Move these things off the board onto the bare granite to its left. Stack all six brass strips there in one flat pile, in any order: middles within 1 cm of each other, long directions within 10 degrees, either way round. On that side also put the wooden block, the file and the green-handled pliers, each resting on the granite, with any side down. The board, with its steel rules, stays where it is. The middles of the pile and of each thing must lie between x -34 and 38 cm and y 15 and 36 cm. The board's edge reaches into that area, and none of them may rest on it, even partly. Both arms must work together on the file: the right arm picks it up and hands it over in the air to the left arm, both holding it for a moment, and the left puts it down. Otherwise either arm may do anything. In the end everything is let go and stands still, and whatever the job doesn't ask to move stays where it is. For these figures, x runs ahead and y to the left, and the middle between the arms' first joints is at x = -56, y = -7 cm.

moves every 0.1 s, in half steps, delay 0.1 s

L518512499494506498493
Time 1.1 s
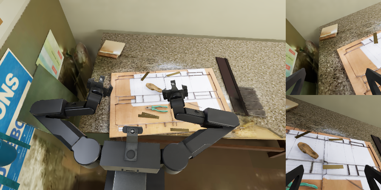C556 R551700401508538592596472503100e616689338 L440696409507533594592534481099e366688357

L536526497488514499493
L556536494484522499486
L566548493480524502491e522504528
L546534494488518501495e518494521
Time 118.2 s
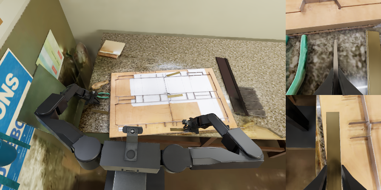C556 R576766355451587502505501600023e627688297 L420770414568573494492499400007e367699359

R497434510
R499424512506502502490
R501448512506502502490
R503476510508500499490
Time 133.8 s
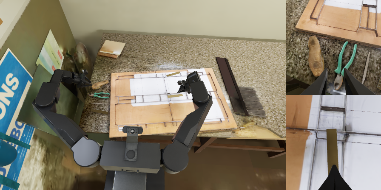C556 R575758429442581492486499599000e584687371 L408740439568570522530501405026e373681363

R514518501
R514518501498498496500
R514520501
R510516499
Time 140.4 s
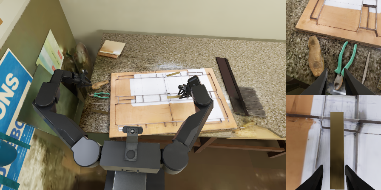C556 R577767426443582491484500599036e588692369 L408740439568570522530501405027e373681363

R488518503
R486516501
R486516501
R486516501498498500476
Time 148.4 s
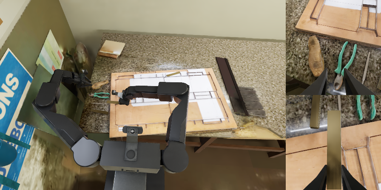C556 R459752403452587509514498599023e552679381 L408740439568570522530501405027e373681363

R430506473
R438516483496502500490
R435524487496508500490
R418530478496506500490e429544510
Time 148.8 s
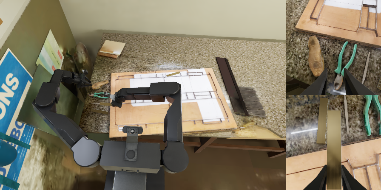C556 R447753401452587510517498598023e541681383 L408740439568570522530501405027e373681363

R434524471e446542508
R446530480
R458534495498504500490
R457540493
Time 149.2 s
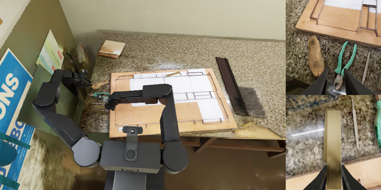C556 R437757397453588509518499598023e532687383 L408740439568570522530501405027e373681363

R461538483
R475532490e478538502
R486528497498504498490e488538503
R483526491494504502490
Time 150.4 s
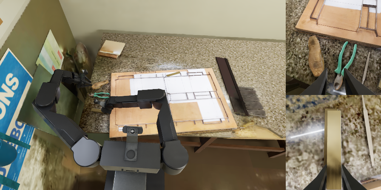C556 R431769395453588509519500598023e526698384 L408740439568570522530501405027e373681363

R489500493
R489500493
R489500493
R492500495
R496502496
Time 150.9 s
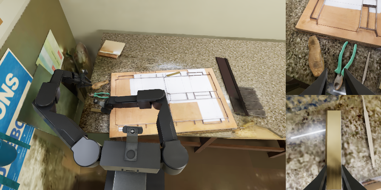C556 R430768395453588509519500598023e525699384 L408740439568570522530501405027e373681363

hold
R500504498
hold
hold
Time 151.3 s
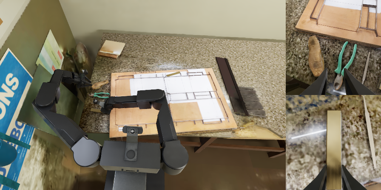C556 R430768395453588509519500598023e525699384 L408740439568570522530501405027e373681363

hold
R500500500500500498517
R500500498500500500517
R498498500500500500513
hold
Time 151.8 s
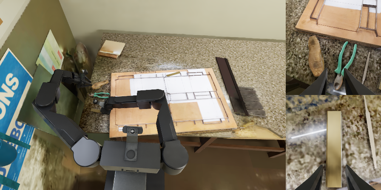C556 R429768395453588509519500598038e525699384 L408740439568570522530501405027e373681363

hold
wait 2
R502472502
R504444504
R517422515502504502488
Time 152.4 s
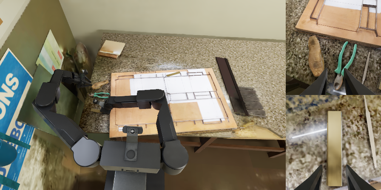C556 R429765395454588508520501598038e526697384 L408740439568570522530501405027e373681363

R530416524504510504488
R557446534502516504476e564482503
R569470541502518502484e572498502
R556486530500514502492
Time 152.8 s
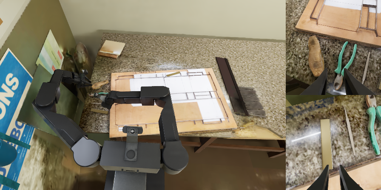C556 R437753401453587514529500596005e533692384 L408740439568570522530501405027e373681363

R554496528500514502496
R558498530500516502495
R573500540500522502500
R554500530500516502500
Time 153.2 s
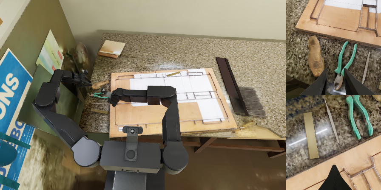C556 R447752408454587521541500591000e542692384 L408740439568570522530501405027e373681363

R550502524498512504500
R556502528500516504500
R575504540500522502500
R558504530500516502500
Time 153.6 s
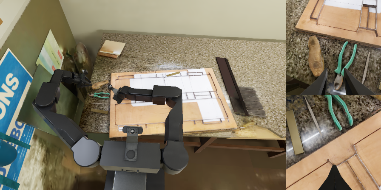C556 R457752415455585527551500586000e550692383 L408740439568570522530501405027e373681363

R550504526500514502500
R556504528500516502500
R573502538500522504500
R558502530500516502500e545516490
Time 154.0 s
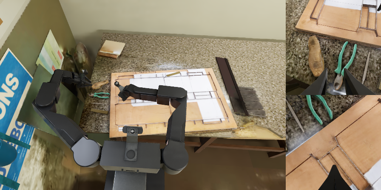C556 R467751422457584533561500579000e558693382 L408740439568570522530501405027e373681363

R552504526500514502500e539518491
R556506530500518504500
R573504540500524502500
R563502533500518502500
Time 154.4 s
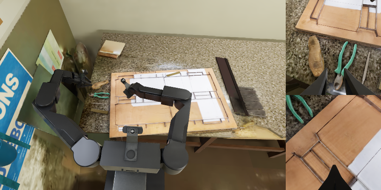C556 R477752428460584538570501571000e564695380 L408740439568570522530501405027e373681363

R553502530500516502500
R561504535502520502500
R578506546502524502500
R565506535500518500500
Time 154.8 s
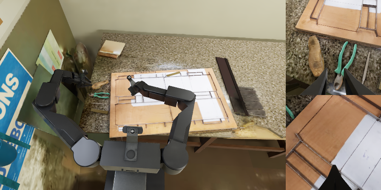C556 R486751434463582543577501564000e570695378 L408740439568570522530501405027e373681363

R561504535500518502500
R563502537502520502500
R582504548502526502500
R565506535500520500500
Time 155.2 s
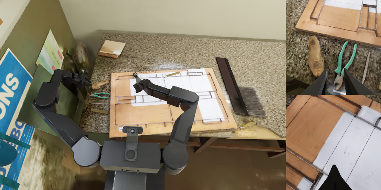C556 R498751442469581549585501553000e574696377 L408740439568570522530501405027e373681363

R561506535500518500500
R563504537502520502500
R582504546502526502500
R569506533500520500500
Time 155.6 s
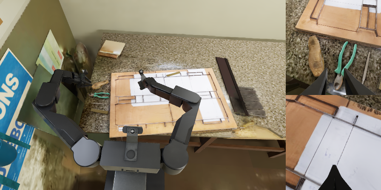C556 R506751448474580553590501543000e576696375 L408740439568570522530501405027e373681363

R563504533502518502500
R565504537502520502500e517514491
R584506544500526502500
R571508533500520500500
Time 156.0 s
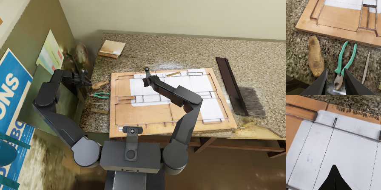C556 R517751455480579557595502531000e579698374 L408740439568570522530501405027e373681363

R569504533502520500500
R569502537502522500500
R582504544502526500500
R565506531502518500500
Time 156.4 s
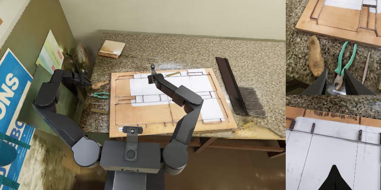C556 R527751462487578560598501520000e580698374 L408740439568570522530501405027e373681363

R562506529502518500500
R569506535502522500500
R582506544502526500500
R563506531502518500500
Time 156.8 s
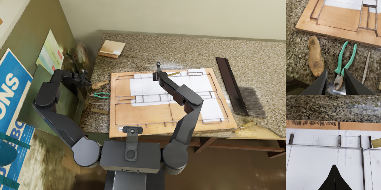C556 R539751469495577563600501507000e579699374 L408740439568570522530501405027e373681363

R553506530502518502500
R553508534502518502500
R565510541502522500500
R556510530500518500500
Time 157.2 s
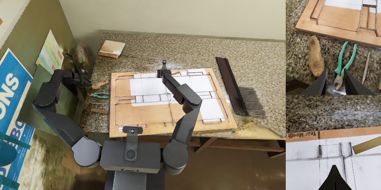C556 R550751476503576565600501494000e577700375 L408740439568570522530501405027e373681363

R554520528500518500500
R553528532502518500500
R555534532500520500500
R552530524500518500500
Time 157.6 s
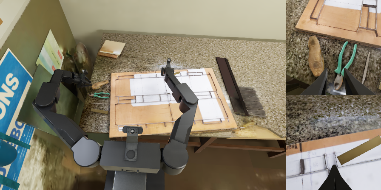C556 R558755482509575566599501485000e572701377 L408740439568570522530501405027e373681363

R544526519500514500500
R535524513500512500500
R527526510500510500500
R521522506500508502500
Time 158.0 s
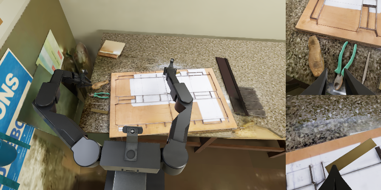C556 R564758485514574566598500478000e566703380 L408740439568570522530501405027e373681363

R518518505498506502500
R516516505498506500500
R516514505500506500500
R512516505
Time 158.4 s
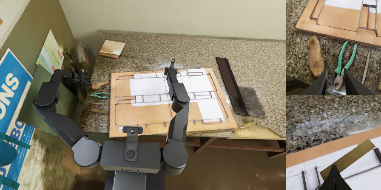C556 R566760487516574565597501475000e562704381 L408740439568570522530501405027e373681363

R516518503500506500500
R516514501500508500500
R506510500
R504504500
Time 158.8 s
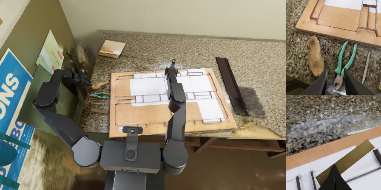C556 R568762488518574565596501473000e558705382 L408740439568570522530501405027e373681363

R502504498
hold
hold
hold
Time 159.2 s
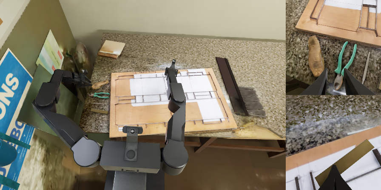C556 R568762488518574565596501473000e557705382 L408740439568570522530501405027e373681363

hold
hold
hold
hold
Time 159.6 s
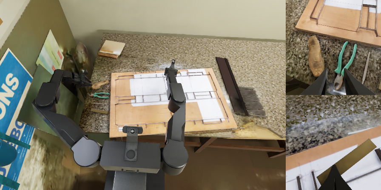C556 R567762488517574565596501473000e558705382 L408740439568570522530501405027e373681363

R504500500
R504500500
R506500500
R512508497
R516514495
R516518495
R510516497
